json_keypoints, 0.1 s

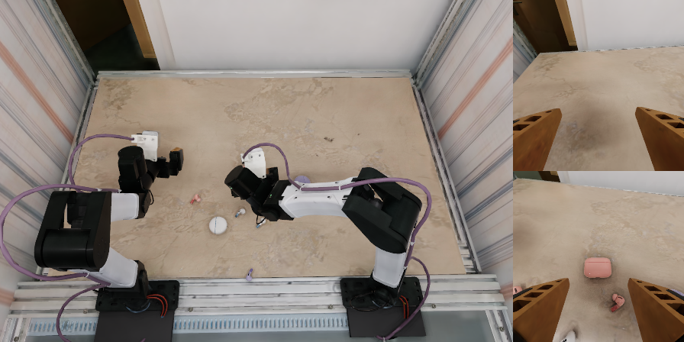R 308 17 76, 77 13 -62, 18 -98 2, 76. L 383 282 92, 90 -9 -43, -10 -100 1, 93. Camera -177 17 950, 49 -1 -87, -2 -100 1
{"right": {"points": [215.5, 1.3, 150.5, 299.3, 64.3, 74.8, 316.8, -30.1, 76.7]}, "left": {"points": [275.2, 293.2, 143.7, 377.6, 226.1, 92.7, 388.6, 338.4, 91.7]}}

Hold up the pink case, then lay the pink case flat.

{"right": {"points": [222.0, 3.0, 141.2, 305.2, 66.6, 65.9, 323.3, -26.4, 66.9]}, "left": {"points": [275.3, 293.2, 143.7, 377.6, 226.1, 92.7, 388.6, 338.4, 91.8]}}
